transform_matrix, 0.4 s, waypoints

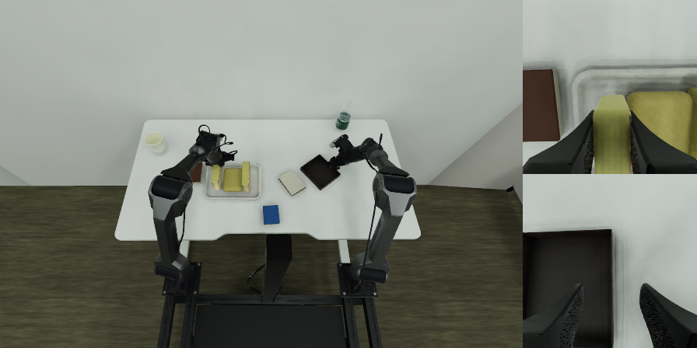R 469 -275 51, 31 36 -88, 62 -78 -10, 53. L 431 216 81, 20 1 -98, 1 -100 -1, 26. Camera -161 32 1033, 50 0 -87, 1 -100 1
right matrix: 0.724 0.617 0.309 0.469 0.513 -0.781 0.356 -0.275 0.460 -0.099 -0.882 0.051; gripper: 0.053
left matrix: 0.980 0.008 0.201 0.431 0.006 -1.000 0.013 0.216 0.201 -0.012 -0.980 0.081; gripper: 0.026

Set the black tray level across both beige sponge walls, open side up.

right matrix: 0.724 0.615 0.312 0.472 0.510 -0.782 0.359 -0.272 0.464 -0.101 -0.880 0.041; gripper: 0.033
left matrix: 0.979 0.021 0.205 0.432 0.016 -1.000 0.026 0.213 0.206 -0.022 -0.978 0.070; gripper: 0.000
